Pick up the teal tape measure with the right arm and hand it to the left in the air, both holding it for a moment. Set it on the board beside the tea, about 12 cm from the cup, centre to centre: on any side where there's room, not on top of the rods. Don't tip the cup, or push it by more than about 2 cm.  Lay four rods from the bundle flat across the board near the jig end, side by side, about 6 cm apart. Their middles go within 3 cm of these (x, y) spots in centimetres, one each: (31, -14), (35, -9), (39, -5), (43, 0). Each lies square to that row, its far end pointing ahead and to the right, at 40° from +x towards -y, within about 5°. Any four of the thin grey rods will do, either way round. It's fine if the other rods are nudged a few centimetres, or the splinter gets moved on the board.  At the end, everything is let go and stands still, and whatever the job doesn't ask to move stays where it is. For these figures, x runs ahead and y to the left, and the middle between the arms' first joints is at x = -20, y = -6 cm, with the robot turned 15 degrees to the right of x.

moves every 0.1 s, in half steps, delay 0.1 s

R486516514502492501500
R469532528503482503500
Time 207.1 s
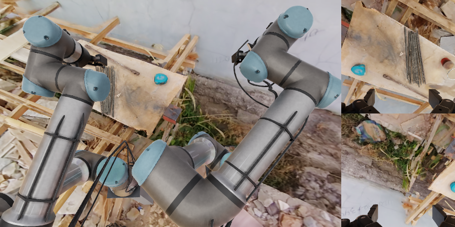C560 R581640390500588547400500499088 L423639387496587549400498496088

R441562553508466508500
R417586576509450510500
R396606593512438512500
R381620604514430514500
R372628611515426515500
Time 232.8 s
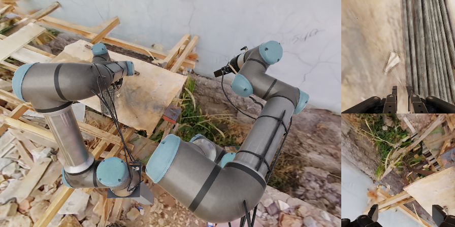C560 R565669407474582551411500455087 L410738439500600501400500495017

L506502502500488500494
L507502503498486499490
L507504503498486499500
L506506502498490499500
L504508500499494502500
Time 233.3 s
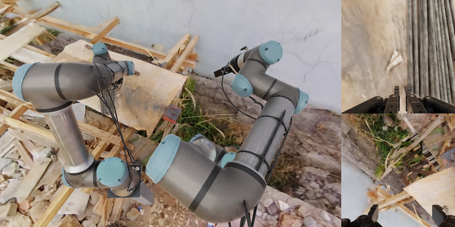C560 R565669407474582551411500455087 L411738440500600501401500488009

L503508499
L503510499
L501512498
L501512498
L501512498
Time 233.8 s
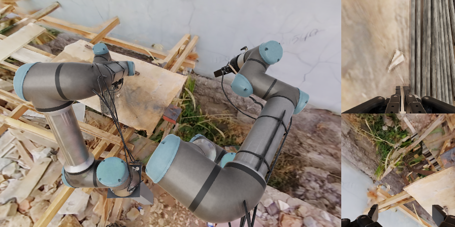C560 R565669407474582551411500455087 L411739440500600501401500487007

L501512498
L501512498
L501512498
L501514498
L501514498
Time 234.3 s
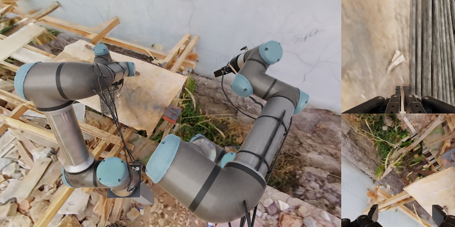C560 R565669407474582551411500455087 L411740440500600501401500487007

L501514498
L501512498
L501512498
L501512498
L501512498
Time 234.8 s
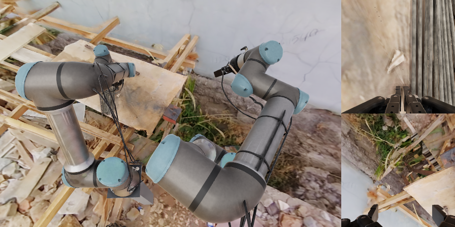C560 R565669407474582551411500455087 L411742440500600501401500487007

L501512498
L501512498
L501512498
L501514498
L500500500
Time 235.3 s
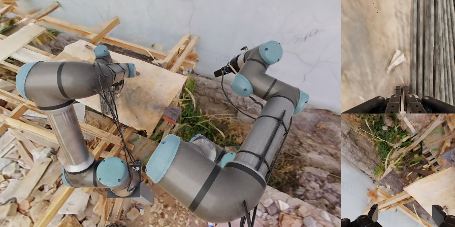C560 R565669407474582551411500455087 L411742440500600501401500487007

hold
L500498500
hold
hold
hold
